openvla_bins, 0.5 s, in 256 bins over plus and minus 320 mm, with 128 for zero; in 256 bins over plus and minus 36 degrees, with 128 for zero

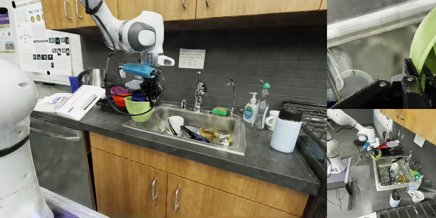R -53 -23 703, -4 91 41, -76 -29 57, 7. Camera 465, 3 -95 -30

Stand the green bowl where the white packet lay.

81 125 138 128 128 128 0
